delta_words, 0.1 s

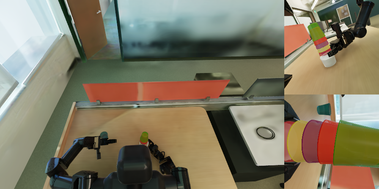R 16 1343 526, -73 8 67, 68 0 74, 76. L -217 1208 481, 91 35 21, -40 87 29, 107. Camera 1415, 0 77 64, 100 -1 0

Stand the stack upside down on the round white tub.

R right 0 tipaway 0 close 9 L right 0 close 1
